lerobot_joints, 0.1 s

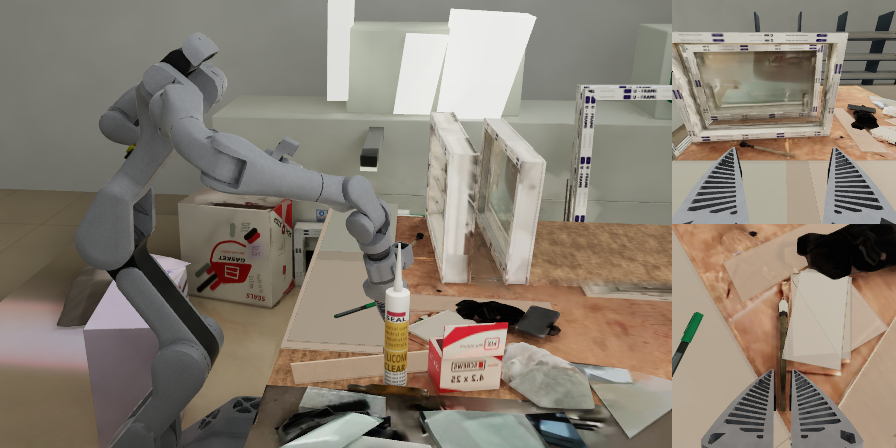R joints 27 -65 -97 -98 51 -45 31, 542 -252 23, 20 30 -93, 83 -56 0, 20. L joints 129 -3 -8 -164 -5 16 -5, 340 257 207, 94 0 -35, 0 -100 -1, 119. Camera 544 -1768 840, -9 93 -34, 100 10 0
{"right_j1.pos": 26.7, "right_j2.pos": -65.5, "right_j3.pos": -97.1, "right_j4.pos": -97.6, "right_j5.pos": 51.1, "right_j6.pos": -44.7, "right_j7.pos": 30.8, "right_grip.pos": 17, "left_j1.pos": 128.9, "left_j2.pos": -2.8, "left_j3.pos": -7.8, "left_j4.pos": -164.2, "left_j5.pos": -5.3, "left_j6.pos": 15.8, "left_j7.pos": -4.8, "left_grip.pos": 99}

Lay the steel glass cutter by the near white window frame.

{"right_j1.pos": 26.3, "right_j2.pos": -64.9, "right_j3.pos": -97.2, "right_j4.pos": -96.9, "right_j5.pos": 51.2, "right_j6.pos": -44.4, "right_j7.pos": 30.6, "right_grip.pos": 16, "left_j1.pos": 128.9, "left_j2.pos": -2.8, "left_j3.pos": -7.8, "left_j4.pos": -164.2, "left_j5.pos": -5.3, "left_j6.pos": 15.8, "left_j7.pos": -4.8, "left_grip.pos": 99}
